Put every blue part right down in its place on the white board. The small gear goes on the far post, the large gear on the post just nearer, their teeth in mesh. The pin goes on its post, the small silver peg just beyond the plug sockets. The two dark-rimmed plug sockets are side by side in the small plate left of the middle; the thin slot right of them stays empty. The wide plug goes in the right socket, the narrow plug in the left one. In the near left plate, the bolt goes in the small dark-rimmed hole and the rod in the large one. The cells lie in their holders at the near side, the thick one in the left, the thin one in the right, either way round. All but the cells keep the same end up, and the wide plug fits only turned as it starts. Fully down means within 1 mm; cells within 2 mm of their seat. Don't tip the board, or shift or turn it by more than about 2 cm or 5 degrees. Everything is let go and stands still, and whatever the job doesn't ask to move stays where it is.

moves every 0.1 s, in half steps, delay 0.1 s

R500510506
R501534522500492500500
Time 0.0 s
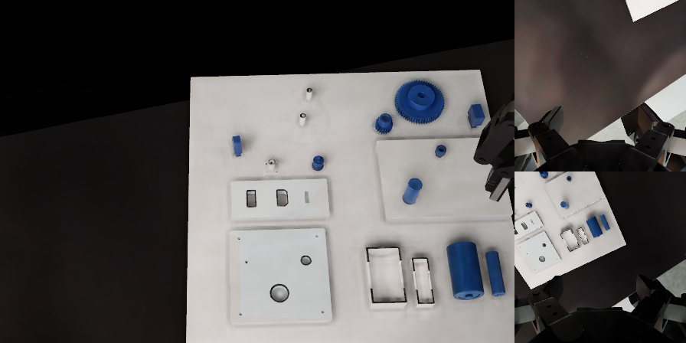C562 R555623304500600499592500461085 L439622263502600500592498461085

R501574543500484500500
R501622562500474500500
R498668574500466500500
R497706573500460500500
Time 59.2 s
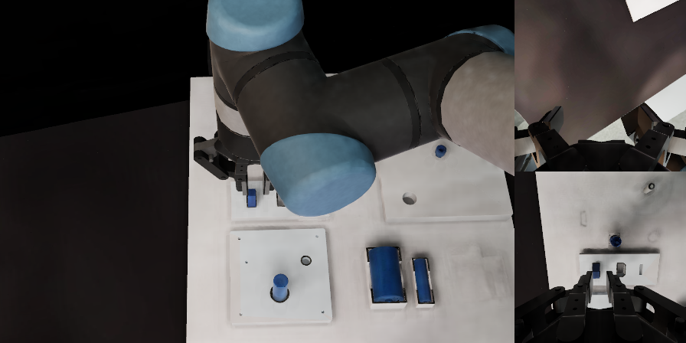C562 R500683342500600499600500504018 L439622263502600500592498461085

R620484580502500501509
R639490591502500501509
R650500597502500501507
R655508601502500501505
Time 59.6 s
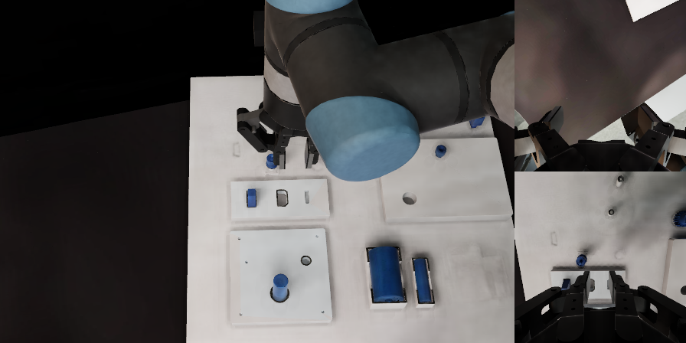C562 R513682350500600499600500504025 L439622263502600500592498461085

R647516594
R640522590
R614520574
R591518561
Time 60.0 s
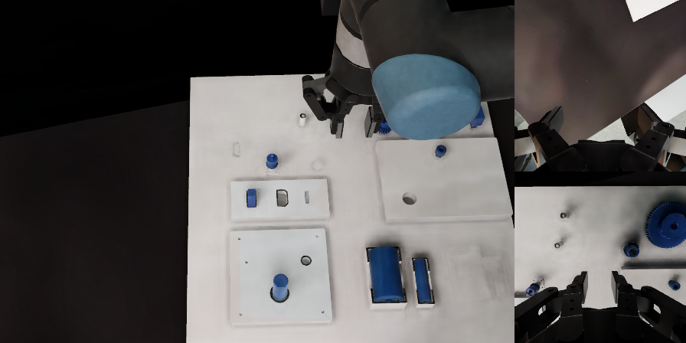C562 R530684361500600499600500504029 L439622263502600500592498461085

R561512542
R537506526
R522502516
R511500510
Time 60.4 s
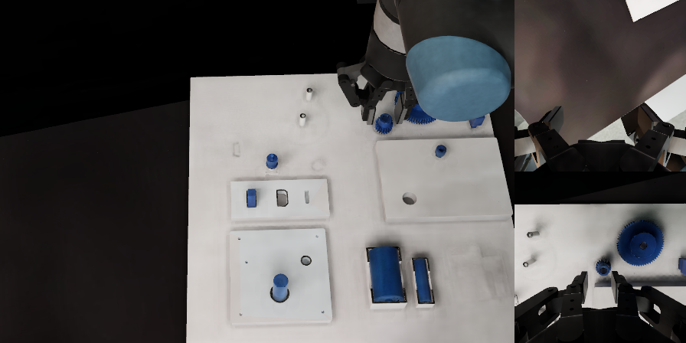C562 R538686366500600499600500504029 L439622263502600500592498461085

R505498508
R504498506
R502498505
hold
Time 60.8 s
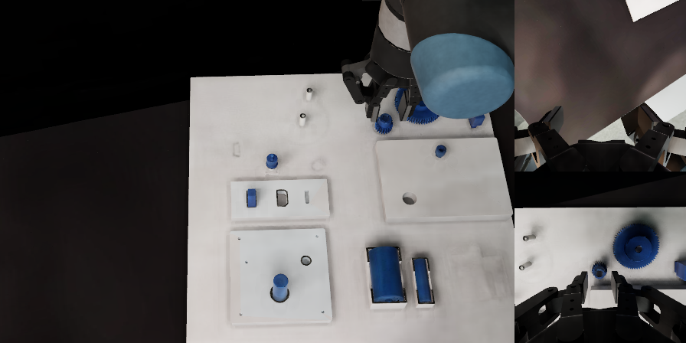C562 R540686367500600500600500504029 L439622263502600500592498461085

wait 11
R499506497
R499510497
R497518497
R496524499
R498526499
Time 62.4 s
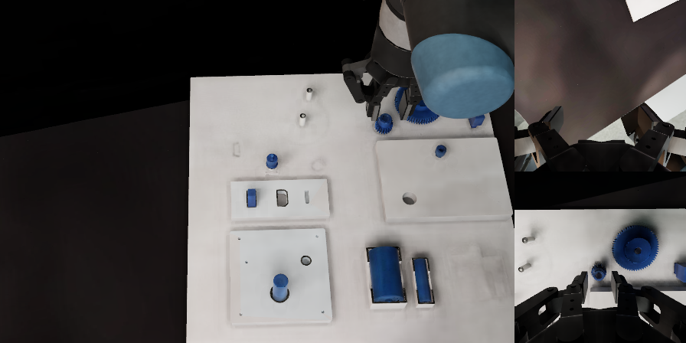C562 R540686368500600500600500504029 L439622263502600500592498461085

R498524499
R499520497
R499516497
R499510497
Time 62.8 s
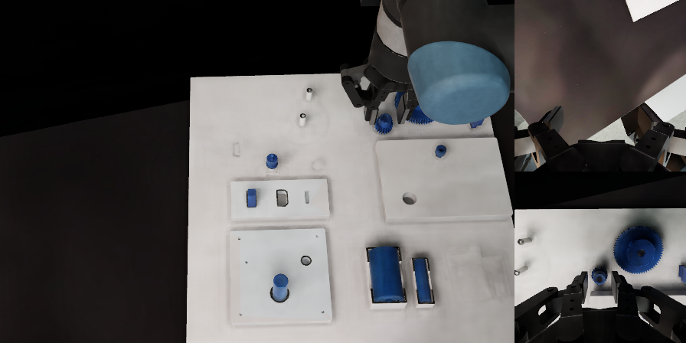C562 R539689368500600500600500504029 L439622263502600500592498461085

R499508497
R499506497
R501504498
R501504498500500500471
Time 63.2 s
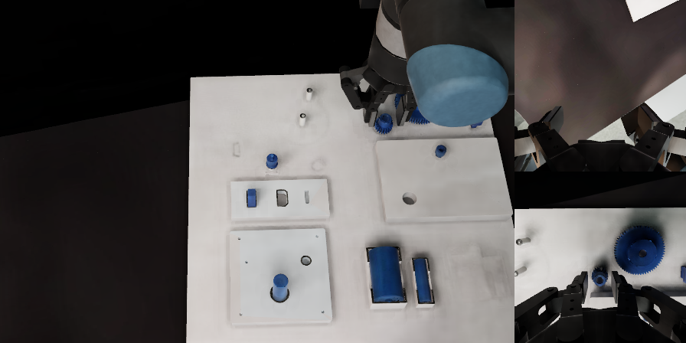C562 R539689368500600500600500504029 L439622263502600500592498461085

R501502498500500500471
R501500498500500500471
hold
R500498500500500500484
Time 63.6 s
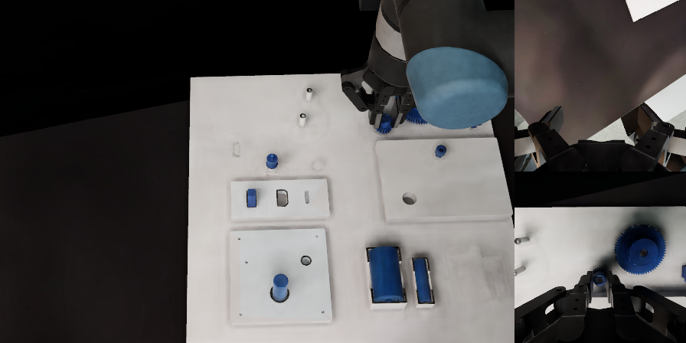C562 R539690368500600500600500504015 L439622263502600500592498461085

R500498500500500500486
R500498500500500500486
R500494500500500500486
R500488500
R500478500
R500466500
R497456503
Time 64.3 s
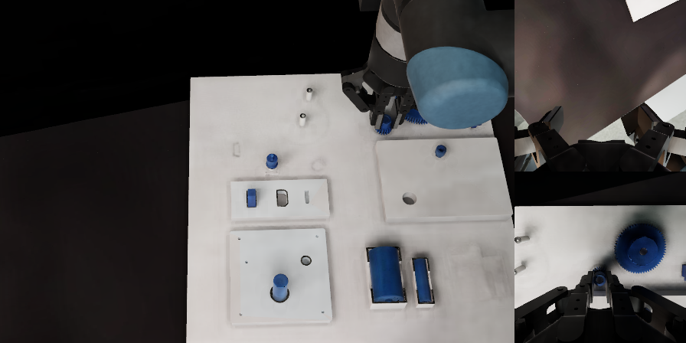C562 R539689367500600499600500504014 L439622263502600500592498461085

R495448507
R477448515
R461448524
R436458534
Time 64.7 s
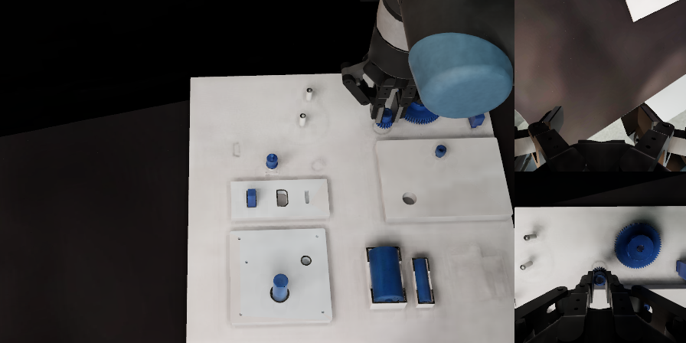C562 R539685367500600499600500504014 L439622263502600500592498461085

R418468544
R403484550
R395496553
R401506549
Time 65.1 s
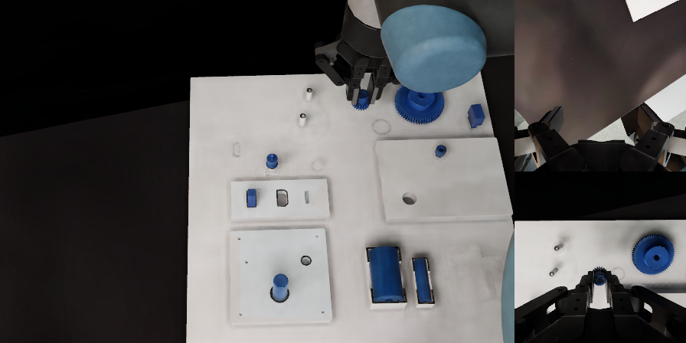C562 R530682372500600500600500504014 L439622263502600500592498461085

R407512545
R430514534
R450514526
R469510516
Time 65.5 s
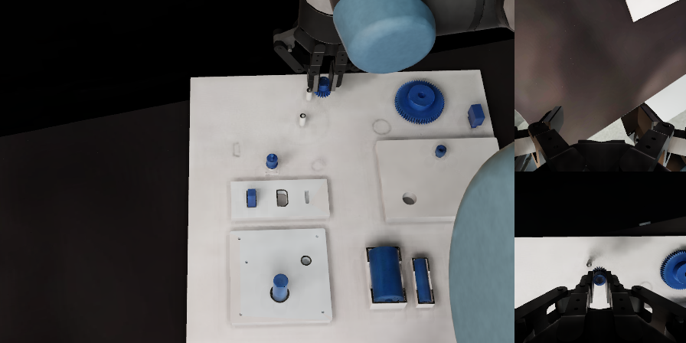C562 R519683377500600500600500504014 L439622263502600500592498461085

R483504511
R491502507
R495498507
R496498505
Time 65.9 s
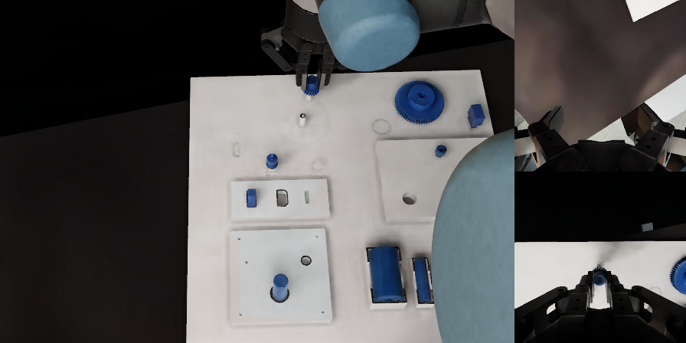C562 R516684378500600500600500504014 L439622263502600500592498461085

R499498504
R499498504
hold
hold
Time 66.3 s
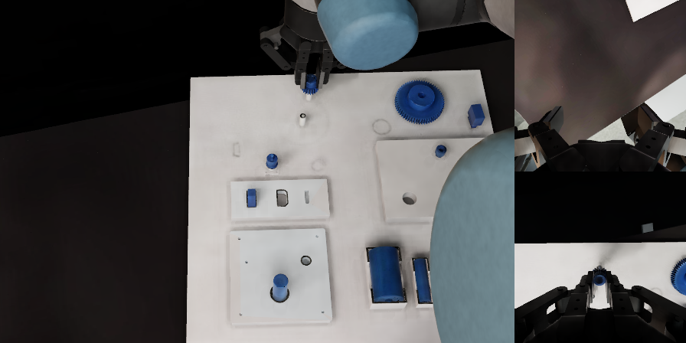C562 R516684378500600500600500504014 L439622263502600500592498461085

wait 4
R501502498
R501502496
R501504496
R501504496
R501504496
R501504498
R501506498
R501506498
R501506498
R501506498
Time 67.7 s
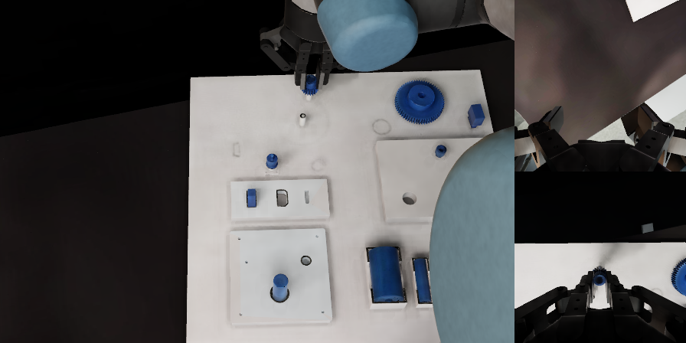C562 R516684378500600500600500504014 L439622263502600500592498461085

R500506500
R500504500
R500504500
R499504502
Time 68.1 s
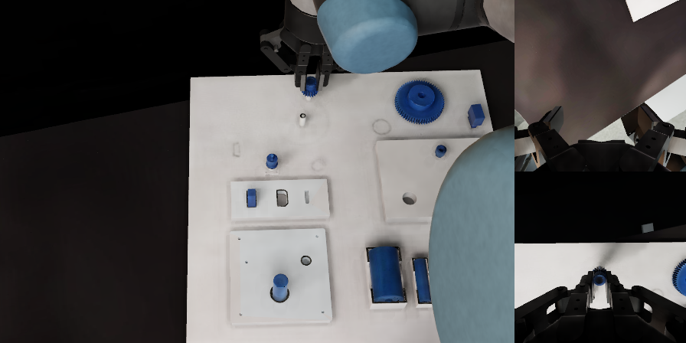C562 R516685378500600500600500504014 L439622263502600500592498461085

hold
hold
R499502502
R499502502
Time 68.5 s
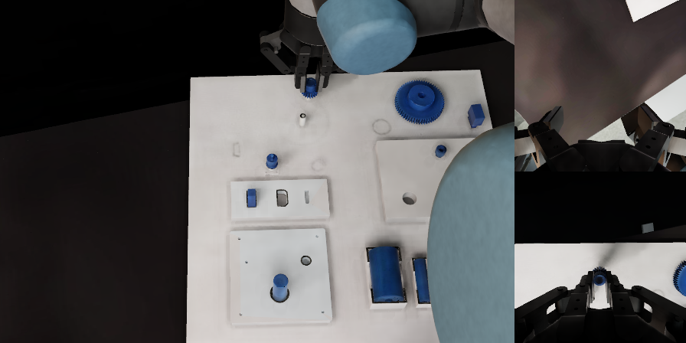C562 R516686378500600500600500504014 L439622263502600500592498461085

R499502502
R500506500
R500508500
R500510500
R500512500
R501512498
R501514498
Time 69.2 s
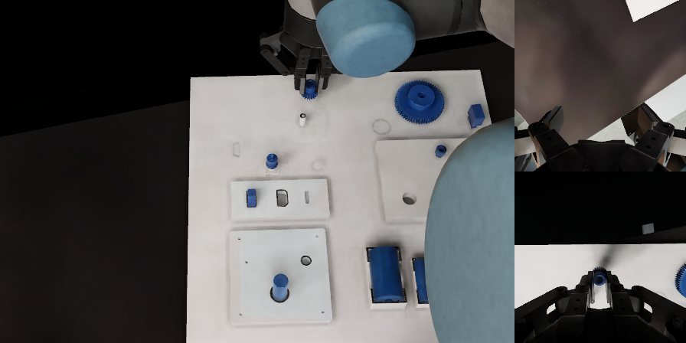C562 R516687378500600500600500504014 L439622263502600500592498461085

R501512498
R500512500
R500512500
R500510500
